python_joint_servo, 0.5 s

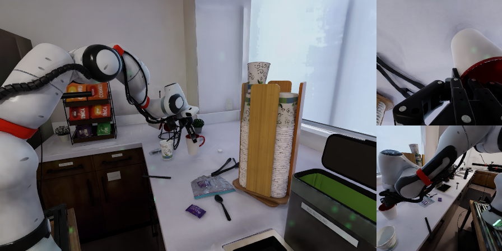R joints 23 38 -4 -91 -14 148 54, 740 239 137, 34 -5 -94, 39 92 9, 8. Camera 143 -574 512, 54 79 -27, 82 -58 -4
arm.servo_j([0.400, 0.667, -0.068, -1.586, -0.251, 2.578, 0.951])
arm.gripper.move(0.008)

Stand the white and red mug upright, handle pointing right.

arm.servo_j([0.764, 0.489, -0.316, -1.875, -0.345, 2.437, 1.817])
arm.gripper.move(0.000)
